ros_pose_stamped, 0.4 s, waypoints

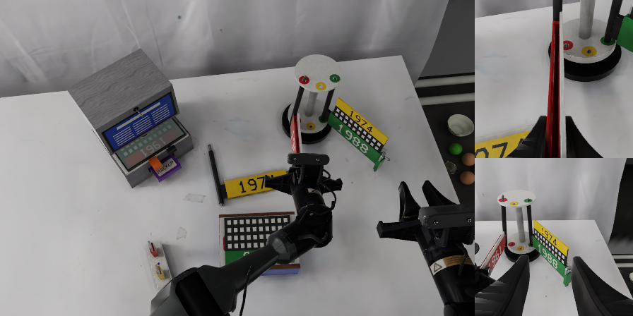R 246 -306 310, 97 -4 -25, -4 -100 -1, 33. L 414 -159 107, 83 -6 -56, -13 -99 -9, 11. Camera 3 7 944, 47 -3 -88, -11 -99 -2
right_pose: {position: {x: 0.2462, y: -0.3055, z: 0.3100}, orientation: {x: 0.790, y: -0.020, z: 0.613, w: 0.008}}
right_gripper: {position: 0.0331}
left_pose: {position: {x: 0.4139, y: -0.1594, z: 0.1068}, orientation: {x: -0.879, y: 0.081, z: -0.470, w: 0.009}}
left_gripper: {position: 0.0115}

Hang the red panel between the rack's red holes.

right_pose: {position: {x: 0.2462, y: -0.3057, z: 0.3100}, orientation: {x: 0.790, y: -0.020, z: 0.613, w: 0.008}}
right_gripper: {position: 0.0341}
left_pose: {position: {x: 0.4164, y: -0.1716, z: 0.1033}, orientation: {x: -0.872, y: 0.052, z: -0.485, w: -0.034}}
left_gripper: {position: 0.0000}
